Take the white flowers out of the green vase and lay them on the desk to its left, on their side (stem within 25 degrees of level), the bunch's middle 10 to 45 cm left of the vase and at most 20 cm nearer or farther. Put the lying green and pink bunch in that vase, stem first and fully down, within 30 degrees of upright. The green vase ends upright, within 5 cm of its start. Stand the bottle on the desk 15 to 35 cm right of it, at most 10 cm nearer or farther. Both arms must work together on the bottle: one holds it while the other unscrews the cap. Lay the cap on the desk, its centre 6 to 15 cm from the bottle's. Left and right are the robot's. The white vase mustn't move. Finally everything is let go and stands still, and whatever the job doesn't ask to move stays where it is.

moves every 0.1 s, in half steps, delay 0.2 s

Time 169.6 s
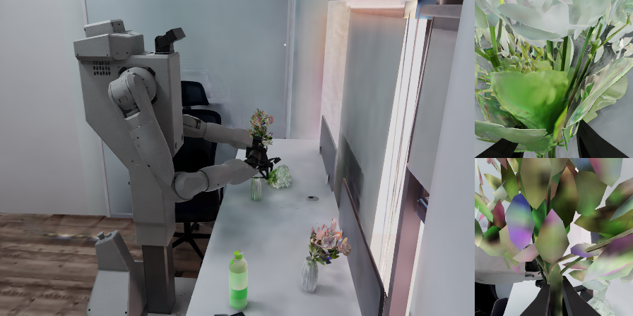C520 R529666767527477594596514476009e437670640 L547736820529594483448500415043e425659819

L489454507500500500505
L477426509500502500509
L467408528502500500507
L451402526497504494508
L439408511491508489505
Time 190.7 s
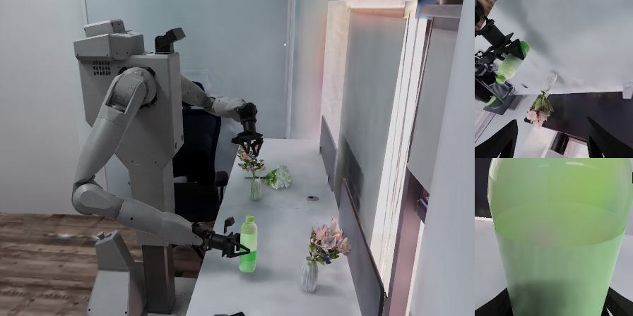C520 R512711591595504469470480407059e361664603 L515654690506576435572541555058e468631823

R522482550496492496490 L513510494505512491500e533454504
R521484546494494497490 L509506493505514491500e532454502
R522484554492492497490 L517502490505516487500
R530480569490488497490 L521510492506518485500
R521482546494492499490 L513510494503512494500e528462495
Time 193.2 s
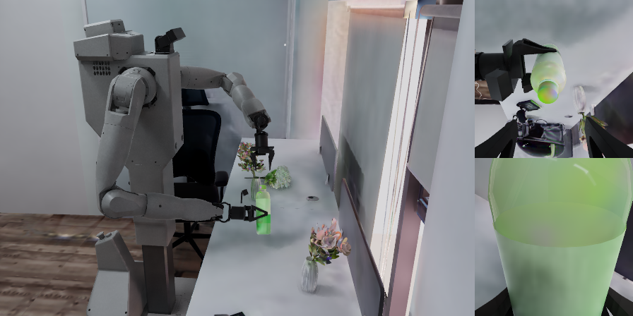C520 R530708655600506502504452413059e378674617 L527668680503586449600498503058e494600810

R510490513 L502506496502504498500
R512488513498498498490 L502504496502504498500
R510490515 L502504498502504498500
R508488515498496498490 L500504498502504498500
R507490509
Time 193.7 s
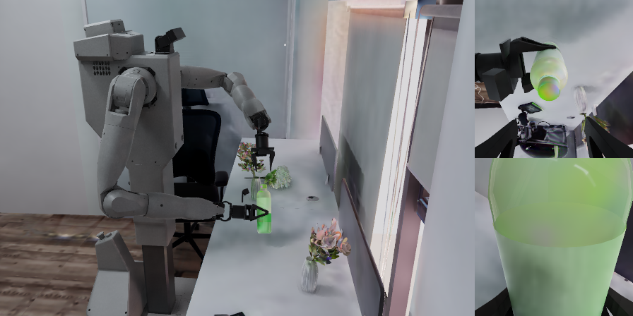C520 R531708657600506502505450413059e379675619 L528669680504587450600496500058e495600809

R506490501
R504488500
R504490500
R504490500
R504490500
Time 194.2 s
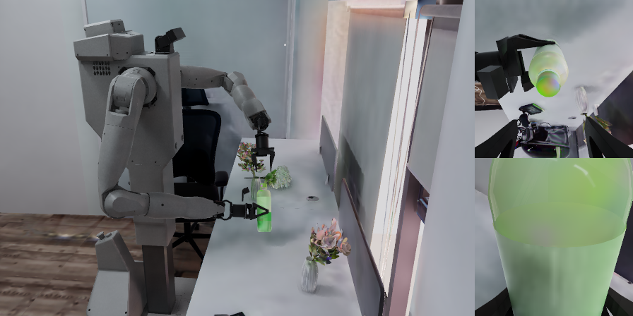C520 R532708659600507503507450414059e380675619 L528670680504587451600495499059e495599809

R502492502
R502494500
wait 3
L497522492
L496542484
L494536487
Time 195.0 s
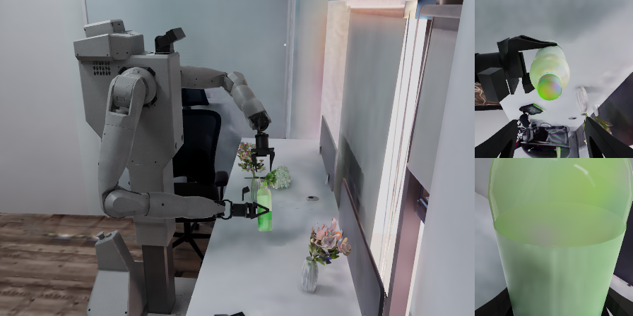C520 R532707659600506504506450414059e380675619 L528670679504587450600495499059e496600808

L490538485
L498530484
L500530484
L498526486
L495522491
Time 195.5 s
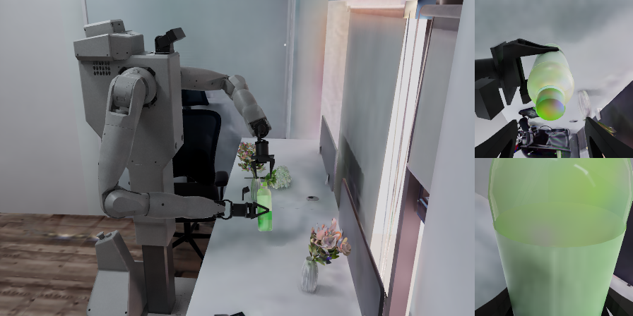C520 R532707659600506504506450414059e380675619 L528678676504587450600495499059e497603804

L499518492
L501516494
L499516492
L497518492
L497516492
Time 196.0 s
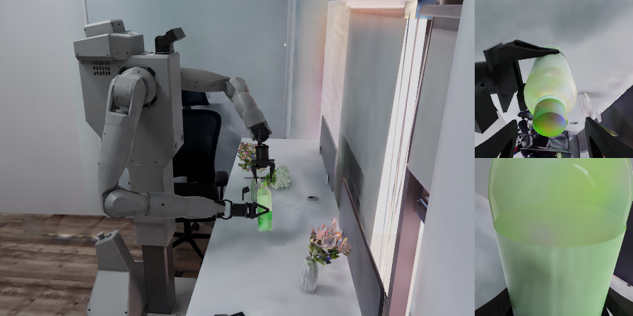C520 R532707659600506504506450414059e380675619 L528682674504587450600495499059e497606802

L500510496500500500460
L500506500500500500460
L500504502500500500460
L500502502500500500471
L500502502500500500471
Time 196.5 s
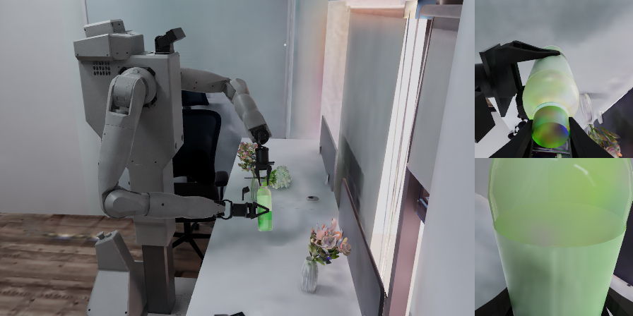C520 R532707659600506504506450414059e380675619 L528683673504587450600495499030e497607800

L500502502500500500471
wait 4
R498500502 L500502500499462522490
L500502500497422545490
R498500500 L490510501495398563490e440620505
R496504498 L487514506496386571490e440614503
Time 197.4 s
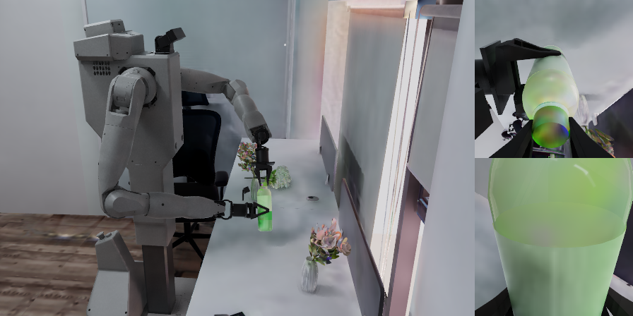C520 R532707658600506503506450414059e380675619 L528683672504587451599504516030e495611800

R496504498 L485514510497374581490e445596498
R496506498 L485514510496360589490e451584496
R496506498 L485512514497346599490e451582494
R496506500 L484510516499332609490e448586490
R496506500 L482512520500322619490e444590486
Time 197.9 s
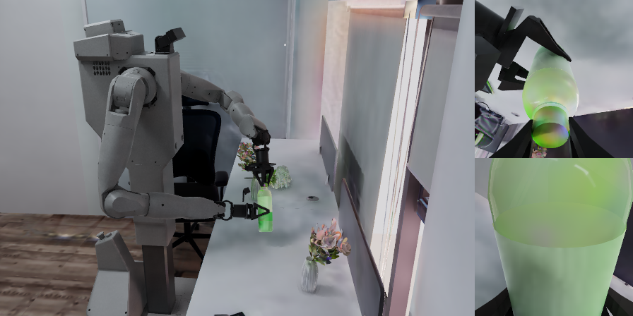C520 R532708657600506503505449414059e380675618 L529684670507585447570534563030e488625800

R496508502 L479512525499314627490e441592481
R496510504 L475516525499316629490e439592477
R495506507 L473516525501354609490e452570481
R495506507 L473516523498358607490e453566479
R495504509 L474512517497368597490e451568476
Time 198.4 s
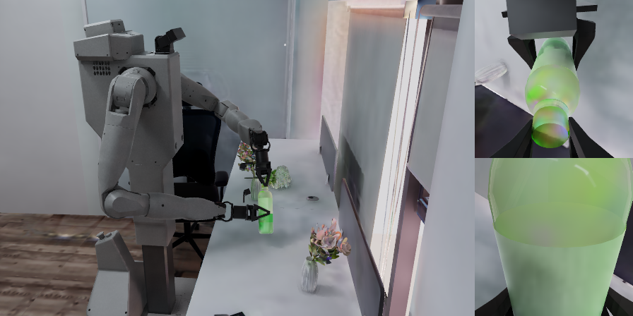C520 R533709655600506501504449414059e380675618 L529684670509585447481553583029e481637798

R496504504 L479510510498400573490e459554479
R498506500 L481510508496396571490e452560471
R498506498 L486508504494394569490e445568464
R500504498 L488506499494390569490e434578449
L488498503497426547490e452554465
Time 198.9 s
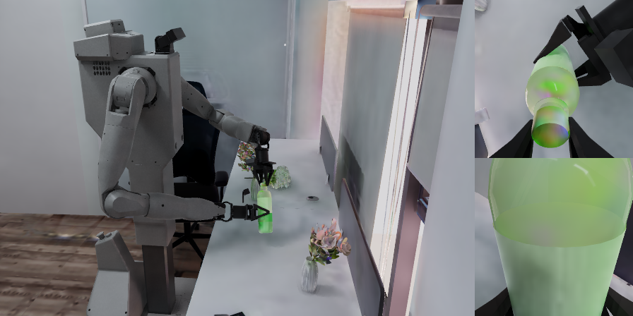C520 R532709657600506504507450414059e380675618 L528684673504587450409524534030e473648794

R502500496 L489490505499460526490e472530483
L491484505497490508490
L499484508
L497484506
L501482508
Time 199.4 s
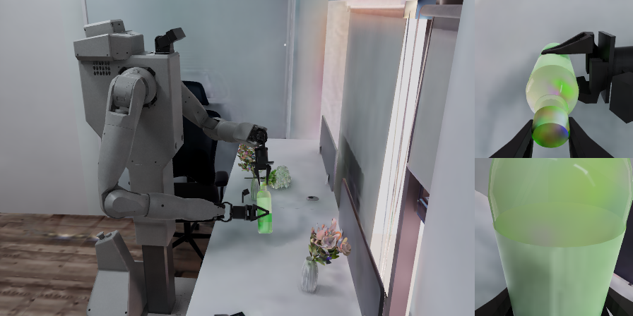C520 R532709657600506504507450414059e380675618 L527683674504587451400505501029e466655789

L501478506
L503476508
L503478506
L504482504e500502496
L504488502e497504494
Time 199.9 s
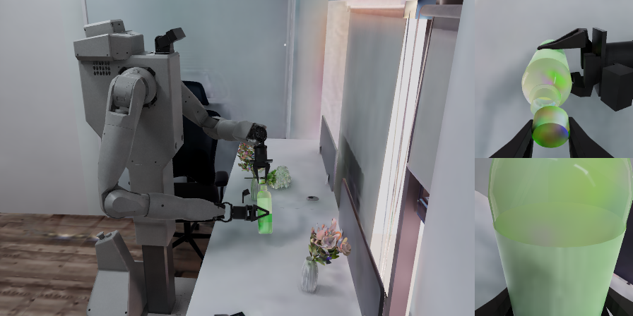C520 R532709657600506504506449414059e380675618 L526681675503587451400504502029e466655791

L506490497
L497496494
L497494494
L500496498
L500496500
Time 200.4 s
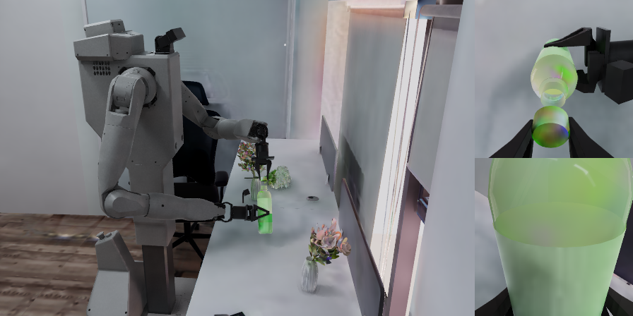C520 R532709657600506504506449414059e380675618 L528679677504587450400505501029e466655791

hold
L497480512502502500490
L493464527
R495502507502494502490 L475478541507514495490
R491502513504488504490 L460506555513522492490
R491500511504490502490 L469514548511518493490
